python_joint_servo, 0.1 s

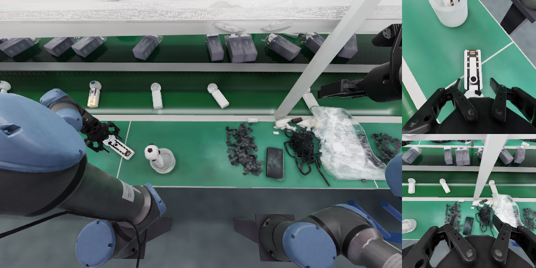R joints -71 -53 -113 -76 81 15, 374 -364 413, 49 0 -87, 1 -100 1, 88. L joints -48 -98 -124 -67 85 165, 375 433 41, -18 -27 -94, -83 55 0, 76. Camera 79 -4 765, 44 2 -90, 1 -100 -1
right.servo_j([-1.242, -0.927, -1.974, -1.324, 1.413, 0.260])
right.gripper.move(0.088)
left.servo_j([-0.843, -1.717, -2.156, -1.166, 1.485, 2.880])
left.gripper.move(0.076)

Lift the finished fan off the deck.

left.servo_j([-0.846, -1.727, -2.165, -1.150, 1.484, 2.878])
